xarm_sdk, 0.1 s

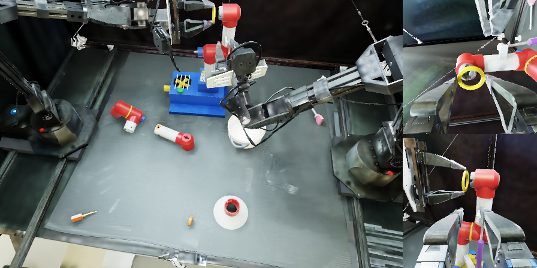R 160 -24 292, 90 37 24, 37 -93 3, 25. L 221 26 331, 18 -98 -4, 2 4 -100, 44. Camera -426 -59 777, 53 9 -84, 15 -99 -2
right.set_servo_cartesian([160.1, -24.5, 291.5, 8.2, -76.0, -166.1])
right.set_gripper_position(340)
left.set_servo_cartesian([221.5, 26.1, 330.6, -92.1, 1.5, -169.6])
left.set_gripper_position(595)

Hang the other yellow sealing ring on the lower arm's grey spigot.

right.set_servo_cartesian([160.1, -24.4, 291.6, 8.1, -76.0, -166.0])
right.set_gripper_position(358)
left.set_servo_cartesian([223.5, 25.1, 334.5, -91.8, 1.2, -169.5])
left.set_gripper_position(542)
